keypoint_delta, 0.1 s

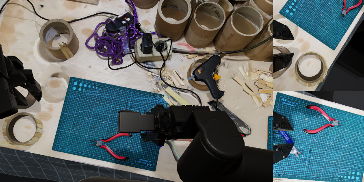R 25 804 72, -31 95 0, -1 0 100, 30. L -284 759 142, 10 97 -24, -93 0 -38, 32. Camera 851, 0 98 21, 100 0 0

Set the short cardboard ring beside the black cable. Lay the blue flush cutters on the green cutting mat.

R525500501494501504506501512 L496496521491502507501502508
